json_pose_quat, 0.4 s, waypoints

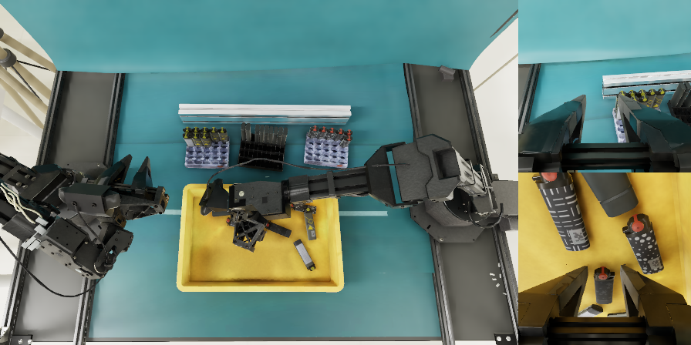R -54 0 15, -11 -26 -96, 92 -39 0, 31. L 43 258 215, 96 -13 -23, -12 -99 3, 31. Camera -158 24 806, 29 -1 -96, 0 -100 1
{"right": {"position": [-0.054, 0.000, 0.015], "rotation": [0.081, 0.824, 0.547, -0.119], "gripper": 0.031}, "left": {"position": [0.043, 0.258, 0.215], "rotation": [0.050, 0.784, -0.039, 0.618], "gripper": 0.031}}

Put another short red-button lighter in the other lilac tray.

{"right": {"position": [-0.054, -0.001, 0.013], "rotation": [0.084, 0.825, 0.546, -0.122], "gripper": 0.004}, "left": {"gripper": 0.032}}
